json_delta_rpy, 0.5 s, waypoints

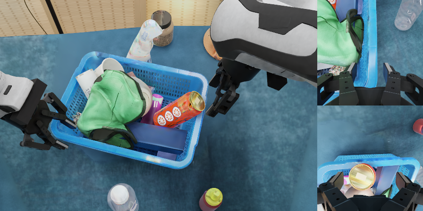R 538 -100 172, -15 34 -93, -96 18 22, 85. L 471 247 109, -15 -56 -81, -97 25 0, 44. Camera 206 21 784, 46 0 -89, 1 -100 0

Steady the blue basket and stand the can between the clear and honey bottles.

{"right": {"position": {"x": 34.1, "y": 8.2, "z": 4.1}, "rotation": {"roll": 9.7, "pitch": -1.0, "yaw": 5.6}, "grip": 0.99}, "left": {"position": {"x": -1.0, "y": -1.0, "z": 0.3}, "rotation": {"roll": -0.2, "pitch": 0.2, "yaw": 0.0}}}
